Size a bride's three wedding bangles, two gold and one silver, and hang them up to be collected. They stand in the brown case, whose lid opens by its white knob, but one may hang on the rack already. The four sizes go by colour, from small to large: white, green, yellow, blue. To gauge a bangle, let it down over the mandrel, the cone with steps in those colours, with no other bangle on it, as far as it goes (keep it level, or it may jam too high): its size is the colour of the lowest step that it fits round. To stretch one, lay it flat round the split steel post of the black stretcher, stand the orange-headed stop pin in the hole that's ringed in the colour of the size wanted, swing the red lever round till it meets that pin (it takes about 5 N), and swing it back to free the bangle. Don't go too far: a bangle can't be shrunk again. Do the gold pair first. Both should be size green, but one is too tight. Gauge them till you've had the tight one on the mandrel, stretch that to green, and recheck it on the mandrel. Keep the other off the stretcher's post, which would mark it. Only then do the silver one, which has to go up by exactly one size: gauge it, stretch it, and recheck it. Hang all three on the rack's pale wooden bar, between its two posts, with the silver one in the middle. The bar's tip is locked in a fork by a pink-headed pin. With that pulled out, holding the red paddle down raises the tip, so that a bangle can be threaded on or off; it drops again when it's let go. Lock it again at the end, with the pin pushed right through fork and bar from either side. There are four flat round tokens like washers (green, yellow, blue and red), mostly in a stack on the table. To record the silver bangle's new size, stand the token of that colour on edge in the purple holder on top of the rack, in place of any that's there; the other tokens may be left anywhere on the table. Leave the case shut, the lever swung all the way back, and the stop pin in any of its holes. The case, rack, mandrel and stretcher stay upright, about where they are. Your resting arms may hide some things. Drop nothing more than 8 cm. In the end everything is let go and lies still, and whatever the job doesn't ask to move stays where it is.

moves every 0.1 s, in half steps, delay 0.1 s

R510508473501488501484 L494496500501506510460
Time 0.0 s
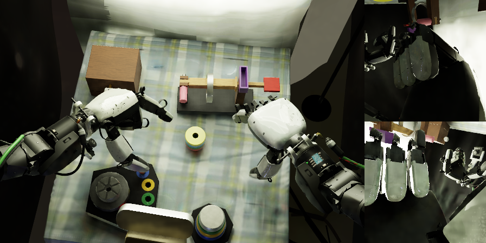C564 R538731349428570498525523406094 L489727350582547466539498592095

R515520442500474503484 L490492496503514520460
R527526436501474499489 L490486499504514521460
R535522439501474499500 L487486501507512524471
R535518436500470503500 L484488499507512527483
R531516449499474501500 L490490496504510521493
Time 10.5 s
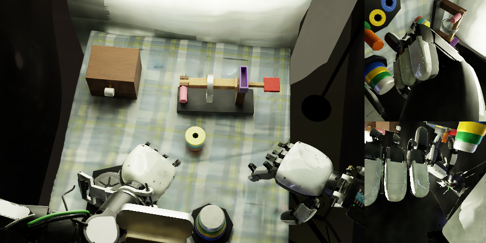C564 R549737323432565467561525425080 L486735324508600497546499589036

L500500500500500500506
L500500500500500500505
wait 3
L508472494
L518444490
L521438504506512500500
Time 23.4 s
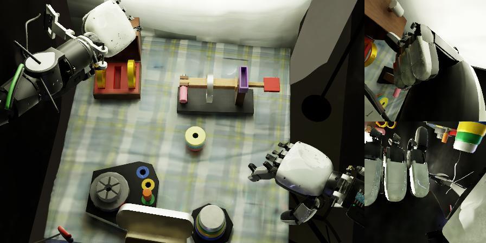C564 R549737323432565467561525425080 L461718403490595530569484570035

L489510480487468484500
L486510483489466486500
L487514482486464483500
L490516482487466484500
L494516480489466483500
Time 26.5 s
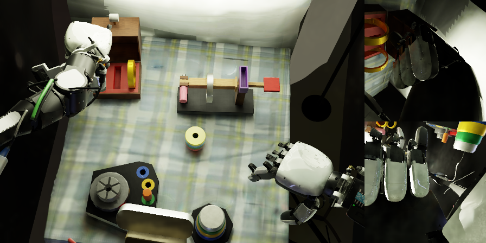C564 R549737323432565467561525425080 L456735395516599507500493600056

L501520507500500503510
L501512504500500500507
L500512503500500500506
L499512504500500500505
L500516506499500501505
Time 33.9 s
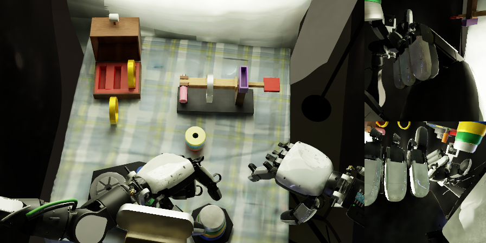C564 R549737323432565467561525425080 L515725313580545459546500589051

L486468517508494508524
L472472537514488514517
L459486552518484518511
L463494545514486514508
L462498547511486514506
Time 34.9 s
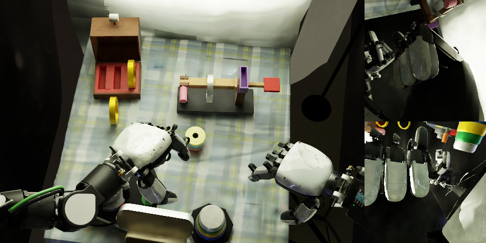C564 R549737323432565467561525425080 L500724332568572485530492595067

L466500545507488510500
L465500547508488511500
L458502554510488516500
L452502562511486517500
L462500550508488511500
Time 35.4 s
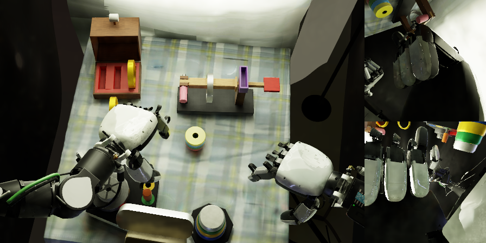C564 R549737323432565467561525425080 L490725344559581497522488597067

L463500548507488513500
L456502552509488517500
L453500561511486517500
L468500544508490511500
L469502542507490513500
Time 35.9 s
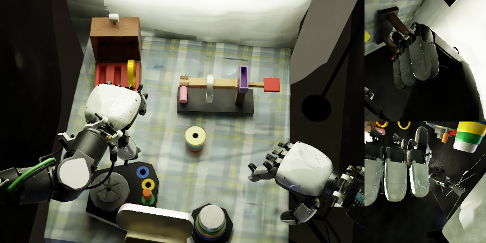C564 R549737323432565467561525425080 L479726357546588510514482597067

L462504550509488520500
L463504554509486520500
L463506554509484520500
L470508547507486518500
L479508538506488514500
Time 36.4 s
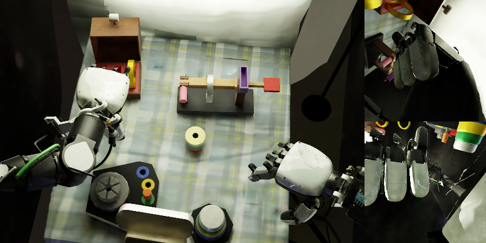C564 R549737323432565467561525425080 L470727368529594520507477597067

L484506530504492510500
L490512518503494508500
L493516513503496506500
L496518507501496504500
L496518504
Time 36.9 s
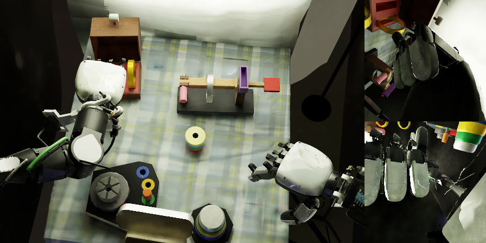C564 R549737323432565467561525425080 L466730374520595525503474597067

L497516506500498503500
L496514507500498506500
L496514507
L497512506500498503500
L499506501
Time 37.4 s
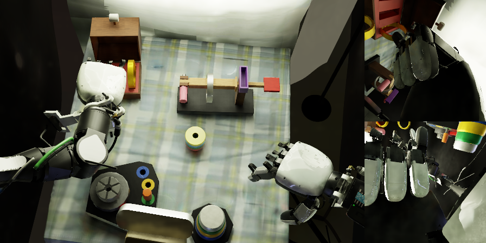C564 R549737323432565467561525425080 L465733375516595525501474597067

hold
hold
hold
L499510499500498500500
L499522499500496500500
L500530497
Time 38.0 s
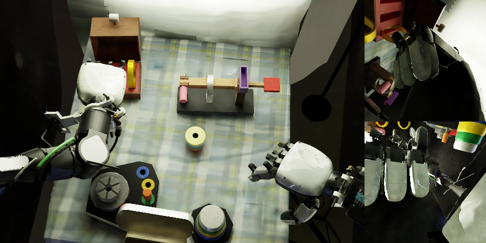C564 R549737323432565467561525425080 L465735375516595526500474597067

L501528499
L501522499
L499512501
L499512501
L500514500
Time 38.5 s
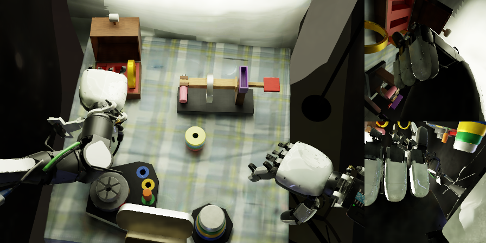C564 R549737323432565467561525425080 L465740375515595526499474597067

L499518499
L500516500
L500512500
L500506500
hold
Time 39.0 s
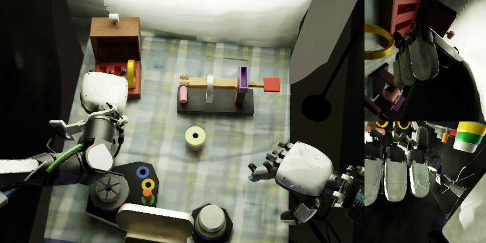C564 R549737323432565467561525425080 L465743375515596525499474597067

hold
hold
L500500500500498500477
L500500500500498500477
L501500501500500500485
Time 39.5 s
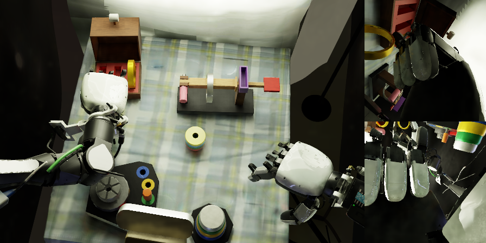C564 R549737323432565467561525425080 L465743375515595526499474597061

L500502500500500500491
L500500500500500500491
L500500500500500500491
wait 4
L500472500
L501444501
L518434484500508486490
L528442469499512476490
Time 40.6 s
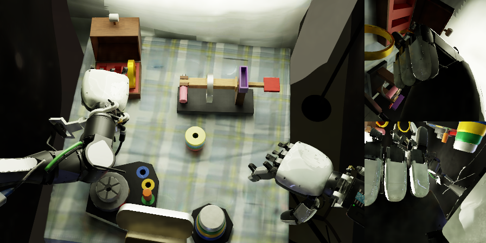C564 R549737323432565467561525425080 L466738374516596524500475597059

L532460450493516476490
L535472445491518475490
L527480456494514480490
L524484456493512484490
L532484450491512480490
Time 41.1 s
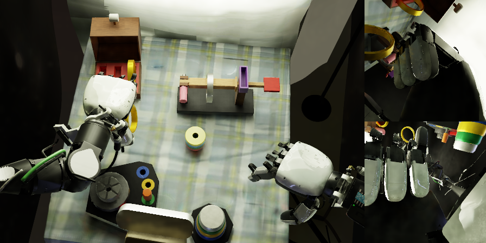C564 R549737323432565467561525425080 L476730364538591516507480598059

L537484449491514480490
L538488445491514483490
L540488443490514482490
L542488441490514482490
L524492462494508489490
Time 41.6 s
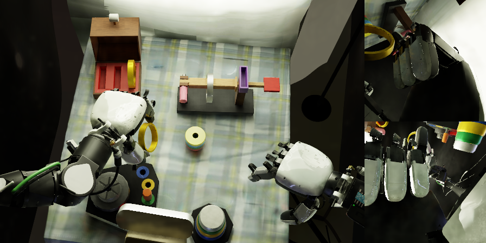C564 R549737323432565467561525425080 L486727351555583504515486598059

L524492462494508489490
L532488453493512484490
L540486443491514483490
L528492458493510490490
L527490459494510489490
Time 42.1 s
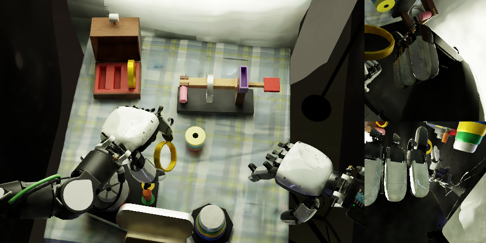C564 R549737323432565467561525425080 L495725340565575493523490597059

L537486449491512483490
L542486441490514482490
L527492459493510490490
L527492459492512489490
L538486450490514482490
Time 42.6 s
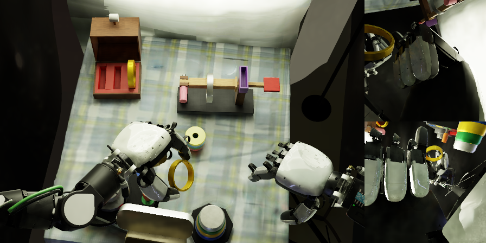C564 R549737323432565467561525425080 L502722330573566482530493595059

L538488448489514483490
L538492448487516484490
L534492455487516484490
L527496462490514487490
L521498470493510490490
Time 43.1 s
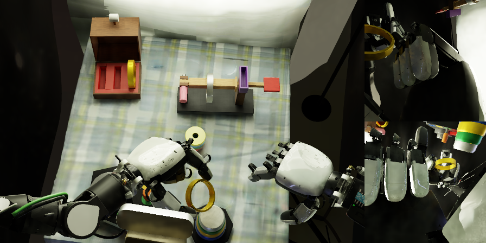C564 R549737323432565467561525425080 L511719319579551467540497592059

L513510482494506494490
L508518489496504496490
L504520493
L504518493
L504514496499502499490
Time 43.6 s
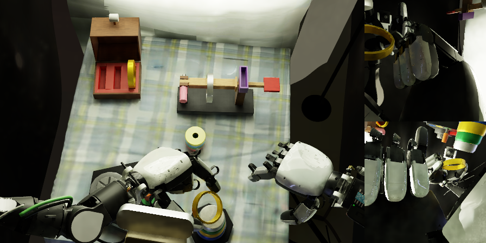C564 R549737323432565467561525425080 L514721315580546462544498590059

L506514494497502497490
L504516496496502499490
L503512494
L501504499
hold
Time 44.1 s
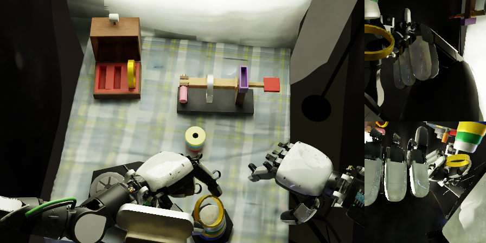C564 R549737323432565467561525425079 L515724314580544460545500589059

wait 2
L497510503501500499507
L497518506
L492526506503498506500
L490524507504500510500
L490520504511500523500
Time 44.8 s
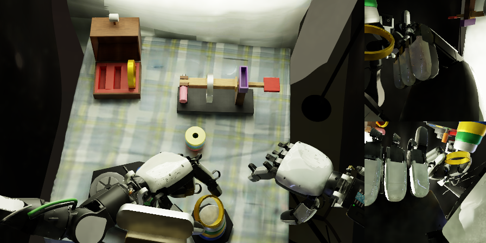C564 R549737323432565467561525425079 L515726314581544461545498589059

L492520503516500535500
L496512496516502535500
L503504492514502531500
L507496490513502530500
L510494490513502530500
